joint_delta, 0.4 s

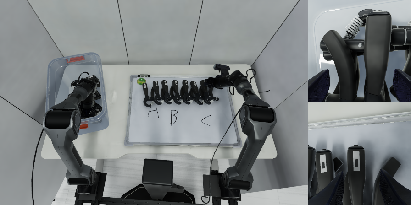R joints -3 121 -87 35 40 -28, 504 -274 86, 43 33 -84, 7 -94 -33, 43. L joints 2 111 -70 20 63 -108, 325 379 72, -13 30 -94, 98 16 -9, 76. Camera -89 6 961, 47 2 -88, 3 -100 -1

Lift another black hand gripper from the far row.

R526578441505472512494 L485423475497547538501
